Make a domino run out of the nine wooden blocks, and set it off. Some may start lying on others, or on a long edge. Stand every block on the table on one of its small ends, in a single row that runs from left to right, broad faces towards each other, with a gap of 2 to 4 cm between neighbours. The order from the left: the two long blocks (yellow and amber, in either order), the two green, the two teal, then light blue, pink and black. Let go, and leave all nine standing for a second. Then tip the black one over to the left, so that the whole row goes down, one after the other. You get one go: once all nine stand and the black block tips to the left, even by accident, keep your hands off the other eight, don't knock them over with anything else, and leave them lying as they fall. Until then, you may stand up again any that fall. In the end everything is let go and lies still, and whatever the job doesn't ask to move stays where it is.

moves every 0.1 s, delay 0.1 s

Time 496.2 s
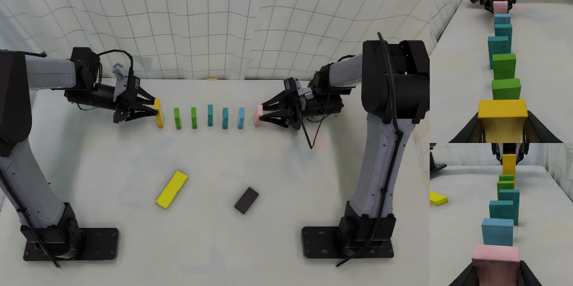C565 R529668349401512493493500600030 L464662348593537499498500400030

L502495500500501497490
L502495501501501497490
L502494502502500497490
L502495502502500497490
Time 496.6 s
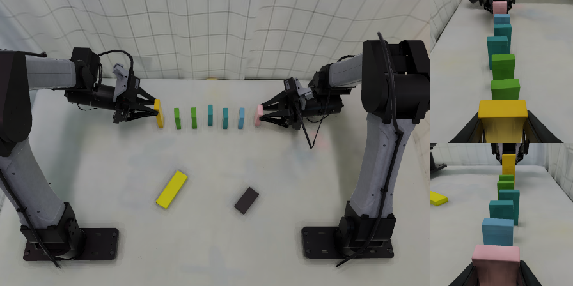C565 R529668349401512493493500600030 L464662348593537498498500400030

L502495501501501497490
L502495499500501497490
L502495500500501497490
L502495501501501497490
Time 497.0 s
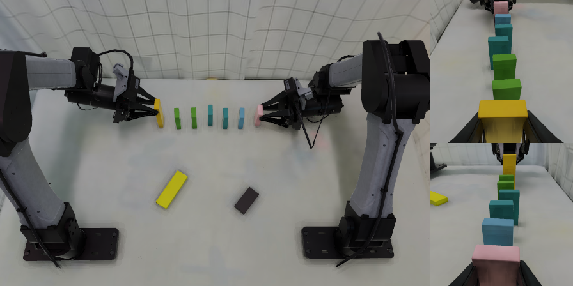C565 R529668349401512493493500600030 L464662348593537499498501400030

L502494501501501497490
L502495501501501497490
L502495501501500497490
L502494501501500497490
L502495500500501497490
L502495500500501497490
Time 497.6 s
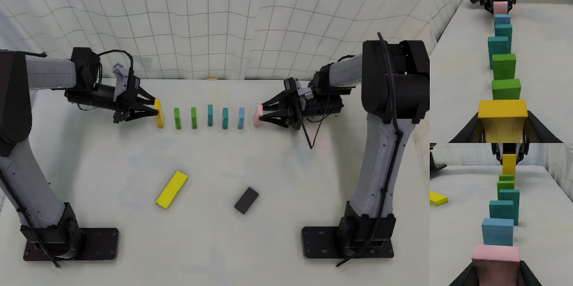C565 R529668349401512493493500600030 L464662348593537499498500400030

L502495501501501497490
L502495502502501497490
L502494501502501497490
R499505499500498497490 L505494501502502497490
R498510497500497495490 L509494500503503496490
R498511497500497495490 L507494501503502496529
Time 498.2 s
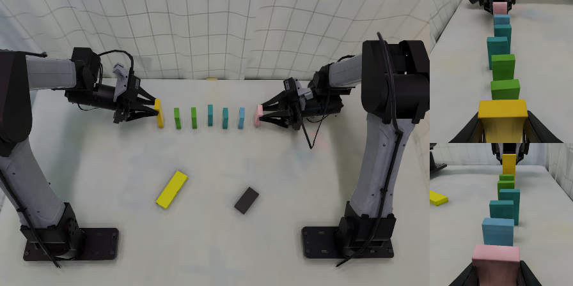C565 R529668349401513493493500600030 L464662348593537498498500400030

R499509498499498495490 L504494501502501496529
R500504499499499497529 L501494501501500497523
R501501499499499498529 L501495501
R501500499500499499523 L492483502
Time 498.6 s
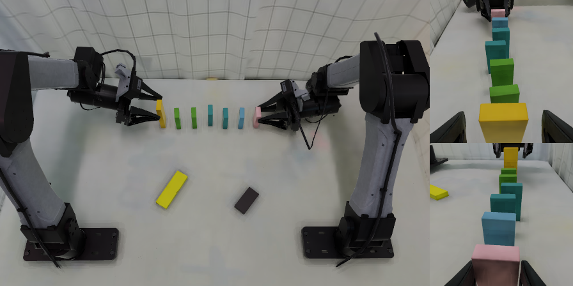C565 R528670348401515491491500600046 L465662348593536497496502400057

R501498500 L483471503502499498500
R501498502 L482466509507499498500
R508492505496501498500 L481468507510494502500
R515487508490502496500 L484471495507490506500
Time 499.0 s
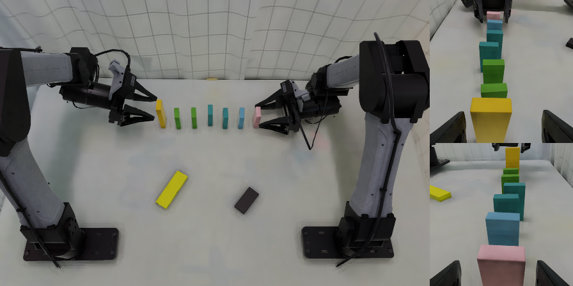C565 R528669347402514490491504599058 L462658346593536495497494400057

R520483511487503495500 L491476480501486509500
R523482513487503495500 L498485473495483511500
R527479511485502494500 L501493468489480512519
R529477509485500493500 L503497465486478512519
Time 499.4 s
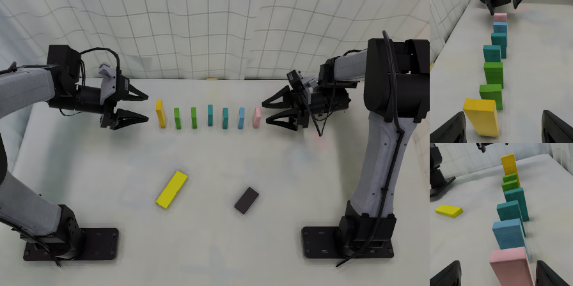C565 R533663348402514490494529596058 L460652340589544509509502400062

R522477495495494490519 L503499465486476512509
R514479480504488487519 L502501468487475512500
R508481479508487489509 L499502480490479509500
R503481473512485488500 L498505481490478509500
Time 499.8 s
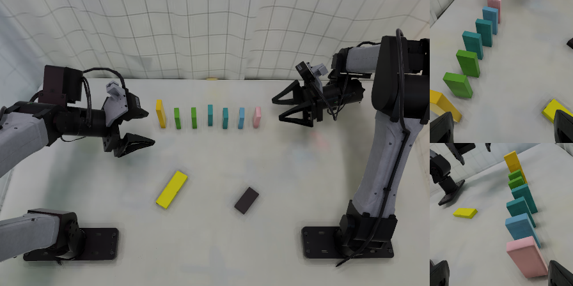C565 R538658346403520485494541591076 L463651326581556520527496404076

R498488467514483488500 L499507476490477511500
R493492461516480488500 L500507470491476512500
R491493460517480488500 L498508471491473513500
R492496461517480488500 L496513474491470514500
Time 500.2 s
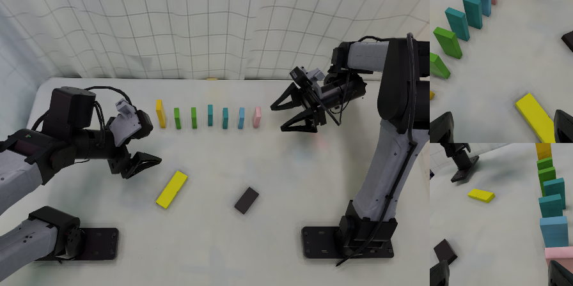C565 R536655336409532472483532593076 L466652314571566525541491409076

R493497461516480489500 L494514477492469514500
R494499463516480489500 L492514482494467514500
R495502465516480490500 L490513486496466513500
R495503466516479490500 L491511489498466512500
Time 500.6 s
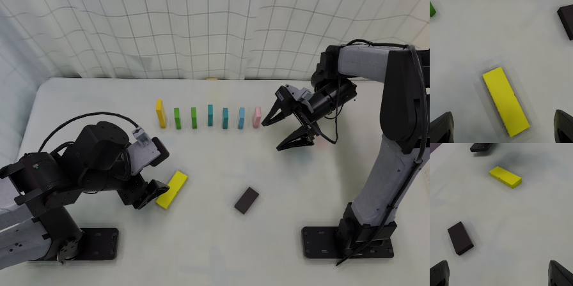C565 R530655323420545460466520592076 L468658299554580527556490418076

R496505467516479490500 L494507492500467510500
R496506469516479491500 L499511495501469507500
R497507470516480492500 L506513497503470503500
R500504480512486494500 L506507502503476500500
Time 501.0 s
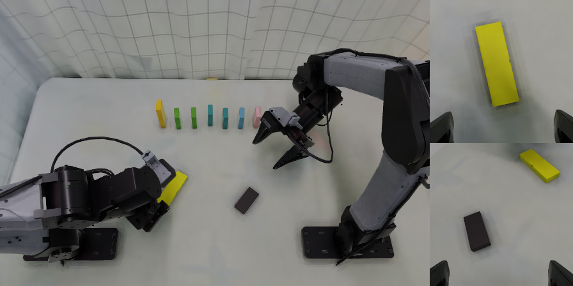C565 R526658312435557451447512584076 L466667290531590531573499432076

R501505482511487495500 L507512510504482497500
R499507482512486496500 L509519515505488494500
R499507482511486496500 L502524513504493498500
R498514481512485497500 L493525511503495503500
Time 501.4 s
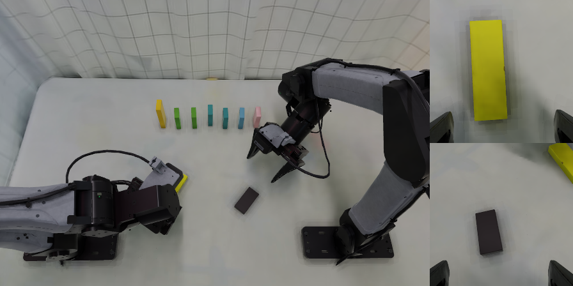C565 R524661304445565447435507576076 L470674290528589536582497443076

R496521482513485498500 L497519511504497501500
R498518483510487498500 L497513511504497501500
R500517489507492498500 L495506509503498502500
R500517496505497499500 L496500509504498501500
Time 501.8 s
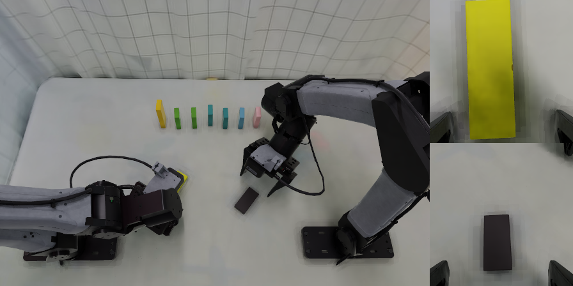C565 R521668298454570445424501565076 L470681291526590536583498444076

R500518496503499499500 L498498508504498500500
R500517496 L498498508504498500500
R501515496 L498497508504499500500
R501509497 L498497508504499501500
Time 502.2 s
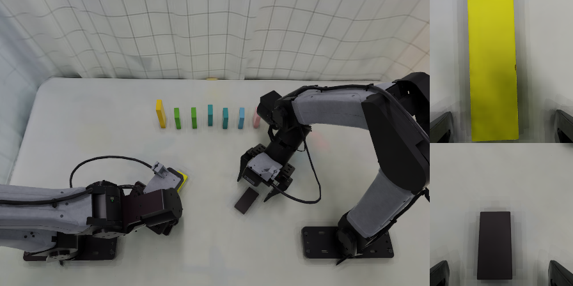C565 R520674296455572447423498564076 L470682291526590536583498445076

R501507498 L498497507504499501500
R500507499 L498497508504498500500
R500508498 L498497508504498500500
R500508498 L498497508504498500500
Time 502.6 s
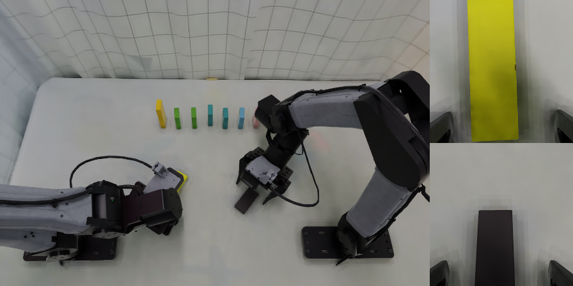C565 R520677296455572447423499564076 L470682291526590536583498444076

R500508498 L498497508504498501500
R501506499 L498497508504498501500
R501503499 L498498507503499500500
L499498506
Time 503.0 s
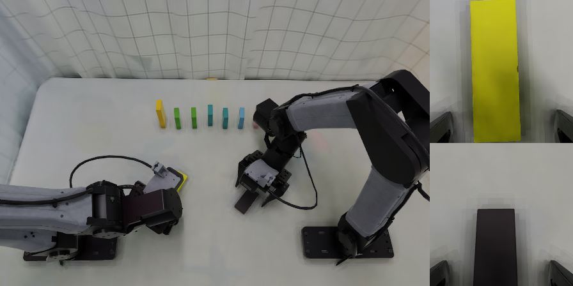C565 R520679295455572447423499564076 L469682292526589537583499445076

L499498505
L499497505
L499497505
L499497505
L499497505
L499497505
L499497504
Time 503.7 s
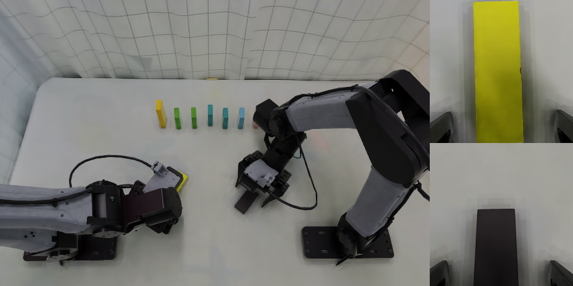C565 R520679295455572447423500564076 L469682292525589537584499445076

L500498503
L500499502
hold
hold
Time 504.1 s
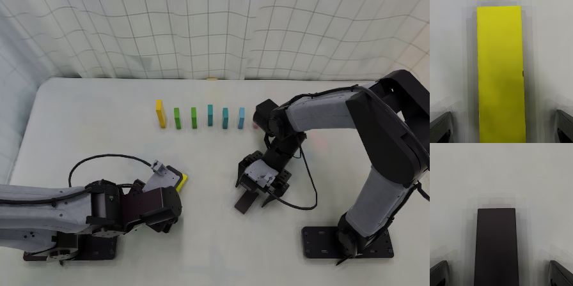C565 R520680295456572447423500564076 L469681293525589538584500445076

R500499500501500500460 L500499501501499500460
R500499500501500500460 L500499501500499500460
R500499501500500500460 L500500500500499500460
R500499501501500501463 L501500500500500500464
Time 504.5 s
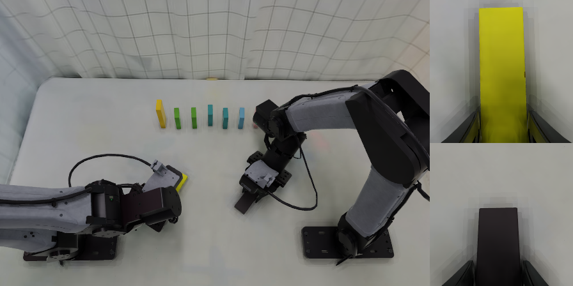C565 R520680295456572447423500564034 L469681293525589539584500445034

R499499501501500501471 L501500500500500500471
R499499501501500501472 L501500500500500500471
R500499501500500501472 L501500500500500500471
R500498501
R499498501
R499498501
R498485505497509498490 L502484501494495498490
R496472509494518495490 L504468501489490495490
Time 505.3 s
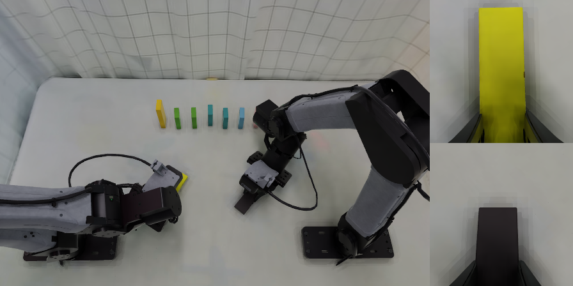C565 R520680294456572447423501564030 L469681294524589539584501446030

R497466511492524492490 L508458505485486492490
R496466514491527491490 L513457508483484488490
R497469517489529491490 L508466510482484490490
R498470518488530491490 L505473510481486491490
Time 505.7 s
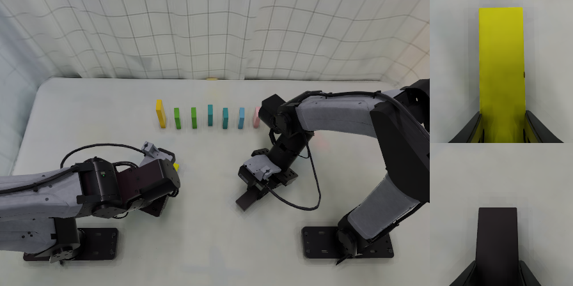C565 R521673295454573449438515577030 L466671297518593531592495461030

R499472519488530491490 L504476511481486491490
R499474519488529491490 L504478512481486491490
R500476519488529491490 L503480513482487491490
R501477520488528492490 L503481514482487490490
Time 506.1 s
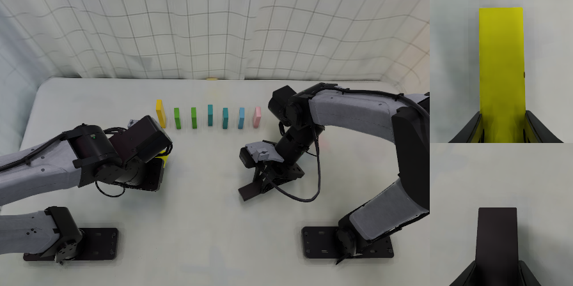C565 R523668298450573453466533588030 L463665303517597518598486483030

R502477520488528492490 L503482515483486490490
R502478521488528492490 L503483516483486489490
R502479521488528492490 L504483516484485488490
R503480522488528492490 L504484516484485488490
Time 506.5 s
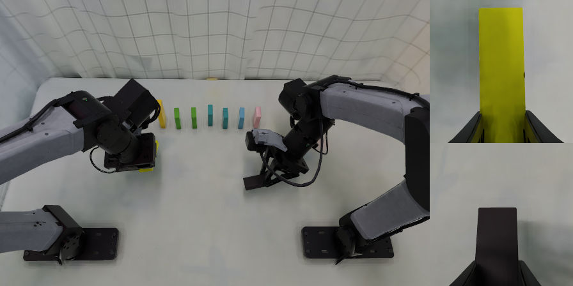C565 R526664302447573457495549587030 L460662310519598505598481506030

R504481522487528492490 L504484516485485488490
R504481522487528492490 L504485517485484488490
R504481523488529493490 L504485517485483487490
R504482524488529493490 L504485517485483487490
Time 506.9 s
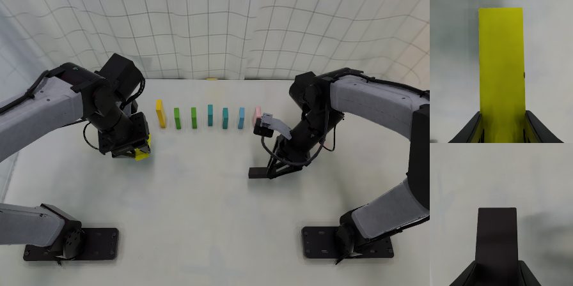C565 R529662306444573460525560576030 L457659317525597494594477527030

R504482524487529494490 L504485517485482486490
R504482525487528494490 L505484518486482486490
R504483525487528494490 L505485519486481485490
R503484525486528495490 L506485519486481485490
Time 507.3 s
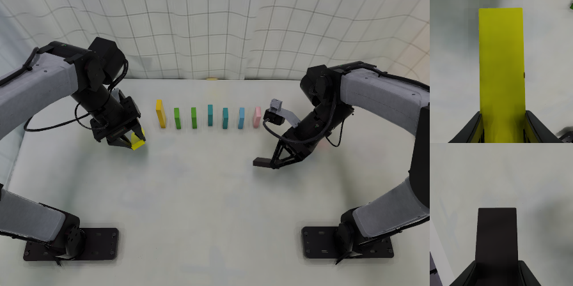C565 R533660311441573466550566556030 L454658322535593485584476548030

R504486524485529495490 L505486519486480485490
R504487524484529495490 L506486519487480485490
R503488525483529495490 L505486519487480485490
R503489525483529496490 L505486519487480484490
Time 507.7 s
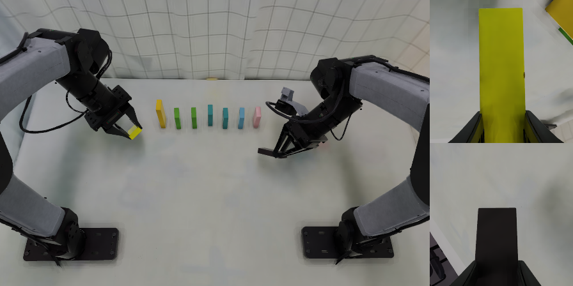C565 R536659316439574471568568529030 L453656328547586481570477567031

R503489525483529496490 L504486520487480484490
R504490526483529496490 L504486520487479483490
R503491527483528497490 L505486521487479483490
R504492527483528497490 L505486521487479482490
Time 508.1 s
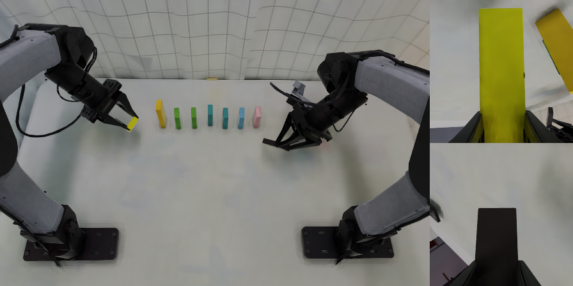C565 R538658321437573476576565497030 L450656334560578481553480583031

R503492527483528498490 L505486522487479482490
R504492528484529498490 L504486522487479482490
R504493529483529498490 L504487523488479481490
R504493529483529498490 L504487524488479481490
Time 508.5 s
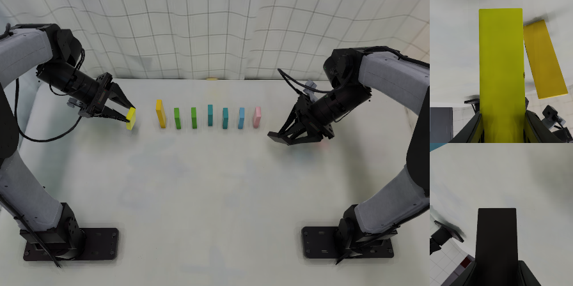C565 R541659325434573479574557464030 L449656339572568485533486594031

R503494530483529498490 L505489524489479480490
R503494529483529499490 L506490525489478480490
R504495529483529499490 L512500519490482482490
R504495529482529500490 L519511511488486484490
